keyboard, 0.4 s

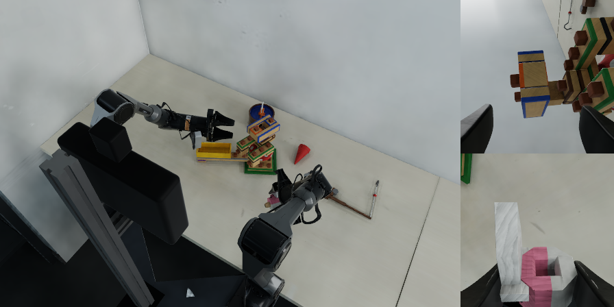R 136 1010 594, -38 87 31, 29 43 -85, 49. L -8 980 858, 99 8 -12, -7 99 10, 65. Camera 1176, -1 79 61, 100 1 0

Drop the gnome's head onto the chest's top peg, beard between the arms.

R> a15 f3 w10 i1 q2 x42 L> a11 r8 s59 i4 e1 j1
